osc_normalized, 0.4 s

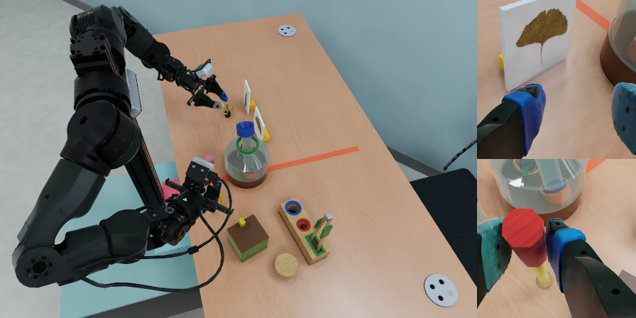R 178 -150 238, 61 65 -46, 73 -68 0, 16. L 279 202 128, 69 -66 -30, -66 -74 11, 33. Camera 122 -561 922, 15 55 -82, 96 -27 0

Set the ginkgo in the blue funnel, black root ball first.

[0.000, 0.000, 0.000, 0.000, 0.000, 0.000, 1.00, -0.002, 0.200, -0.067, 0.154, 0.080, 0.132, 0.31]
